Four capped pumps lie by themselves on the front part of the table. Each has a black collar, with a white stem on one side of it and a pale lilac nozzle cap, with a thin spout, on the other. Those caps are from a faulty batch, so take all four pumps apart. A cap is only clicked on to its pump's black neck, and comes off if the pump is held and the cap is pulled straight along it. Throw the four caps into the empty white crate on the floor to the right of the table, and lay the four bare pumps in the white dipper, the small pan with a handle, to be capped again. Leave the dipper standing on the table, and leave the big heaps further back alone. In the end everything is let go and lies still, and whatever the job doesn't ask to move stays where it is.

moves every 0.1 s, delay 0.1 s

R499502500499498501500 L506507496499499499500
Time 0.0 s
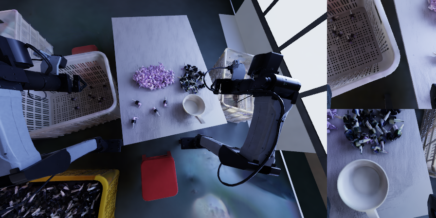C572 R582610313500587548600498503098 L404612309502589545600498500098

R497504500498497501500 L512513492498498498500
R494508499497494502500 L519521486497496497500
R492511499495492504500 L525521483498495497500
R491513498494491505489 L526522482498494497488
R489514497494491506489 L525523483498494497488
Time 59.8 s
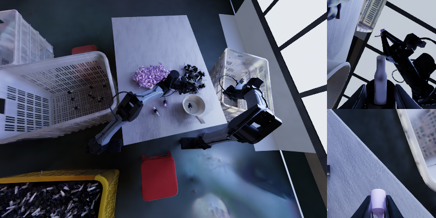C572 R630664332504587549582525448015 L566656334599515496515413547028

R547511503495511494490 L500492501
R546511502495511494490 L500494501
R546512500495511494490 L500496501
R547512500495511494490 L499497501
R547513500494511495490 L499497501
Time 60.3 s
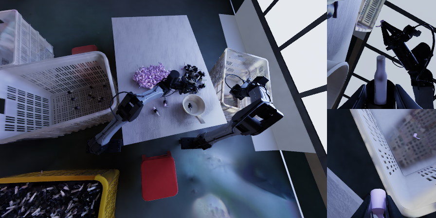C572 R647667335516589543577516438015 L566655334599514496514412546028

R544513500494510495490 L499498501
R531510497495508497490 L499497501
R525511494495507498490 L499498501
R522510494495507499490 L499498501
R523511495495507499490 L499498501
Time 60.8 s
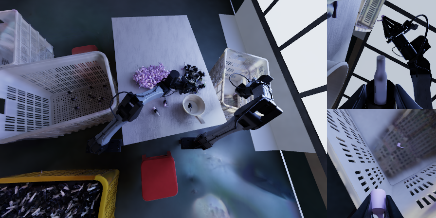C572 R661670338525589538573508432015 L566655334599514496514412546028

R520511495495506499490 L499498501
R512511493496505501490 L499498501
R510510493496505501490 L499498501
R510509494497505501490 L499498501
R511509495497505500490 L500498500
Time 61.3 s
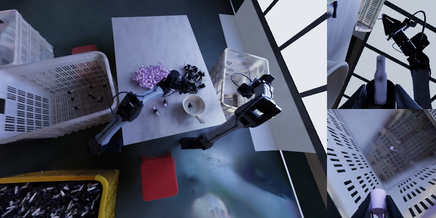C572 R667671339529589535571505430015 L566655334599514496514412546028

R511510494497505500490 L500498500
R511510494497505501490
R511510494497505501490 L500498501
R509509494497504501490 L500498500
R505509493497504501490
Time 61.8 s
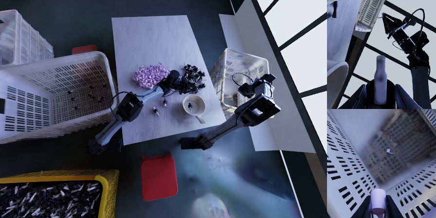C572 R671672339531589534569503428015 L566655334599514496514412546028

R502508493497503501490 L500498500
R502508494498503501490 L500498500
R502508494498503502490 L500498500
R502508494498503502490 L500498500
R501507495498503502490 L500498500
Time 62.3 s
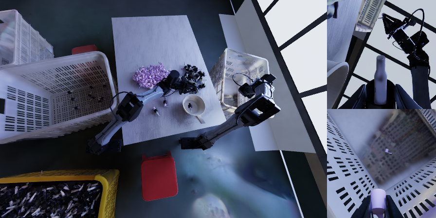C572 R671672339531589533569502427015 L566655334599514496514412546028

R501505496 L500498500
R501502498 L500498500
L500498500
R501499501500500499529 L500498500
R500499501500500499529 L500498500
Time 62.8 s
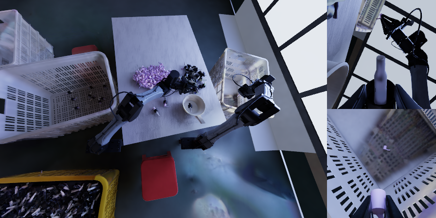C572 R672674337531590530567502426017 L566655334599514496514412546028

R500500501500499500523 L500498500
L500498500
L500498500
L500498500
hold
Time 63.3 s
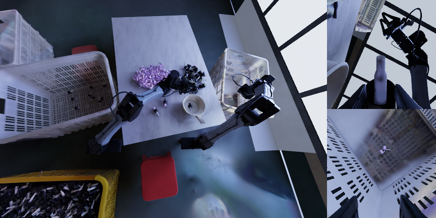C572 R672674337531590530567502426043 L566655334599514496514412546028

hold
hold
hold
hold
hold
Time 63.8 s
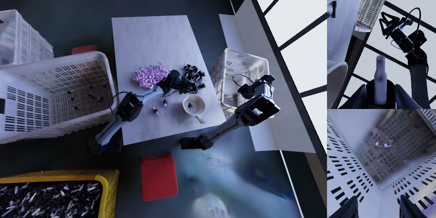C572 R672674337531590530567502426043 L566654334599514496514412546028

R491496498501498501500
R483493497502497503500
R470489495503495505500
R461479495504494506500
R458467497507493505500
R457462499508492505500
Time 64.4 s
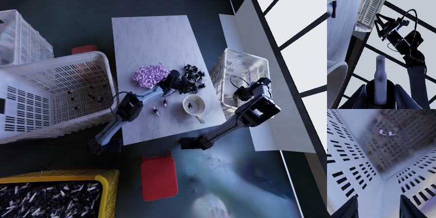C572 R665676334523593529569506427043 L566654334599514496514412546028

R453466500508491506500
R451472500506491508500
R449477498505491509500
R449477497505491509500
R448477495506491509489
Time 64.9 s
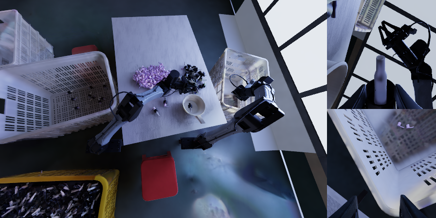C572 R650668332513592537574516434043 L566654334599514496514412546028

R448475495506491509489
R448475495506490509493
R448476496506490510500
R447478495505490510500
R446479494505490511500
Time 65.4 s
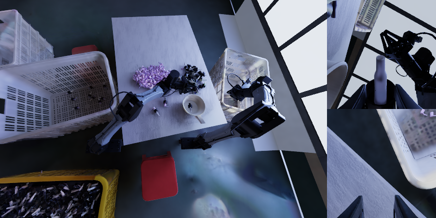C572 R635661330499591541577527442032 L566654334599514496514412546028

R445479493505490511500
R445479492505490511500
R445479492505490511500
R446480492505490511500
R446480492505490511500
